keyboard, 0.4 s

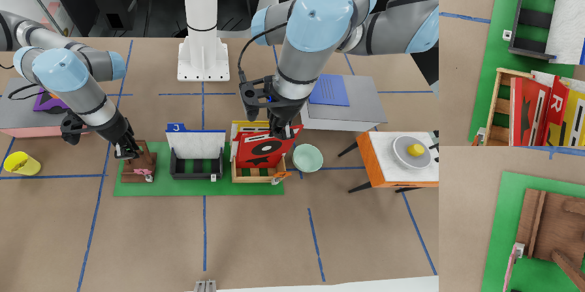R -238 587 249, 15 98 -13, -21 16 97, 28. L 163 476 265, 6 100 -4, -18 5 98, 6. Camera 801, 4 91 42, 100 -4 0

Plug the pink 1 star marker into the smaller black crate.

R> a3 f15 s10 i3 e4 l1 x1 L> d2 f17 w2 e1 x6
